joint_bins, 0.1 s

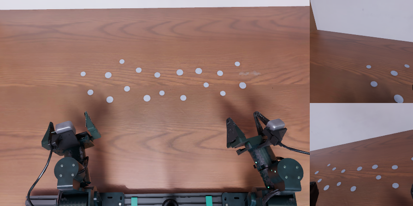R joints -1 2 1 -4 -21 18, 233 -199 187, 94 33 -7, 29 -90 -34, 96. L joints 2 0 0 -6 -14 -3, 234 303 183, 95 29 -10, 29 -96 0, 96. Camera 30 25 906, 33 4 -94, 0 -100 -4

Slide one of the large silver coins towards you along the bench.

128 128 128 128 128 128 255 118 144 136 134 115 121 254
